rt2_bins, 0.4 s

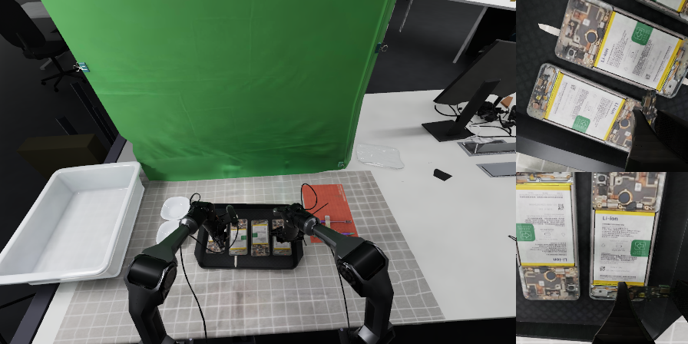R 335 -107 64, 9 0 -100, 0 -100 0, 46. L 355 151 69, 4 -14 -99, -94 -34 1, 16. Camera -85 2 943, 66 -1 -75, -5 -100 -3

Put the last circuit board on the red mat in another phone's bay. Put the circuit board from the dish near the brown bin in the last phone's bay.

0 113 140 110 128 128 121 144 108 103 105 123 127 95 224
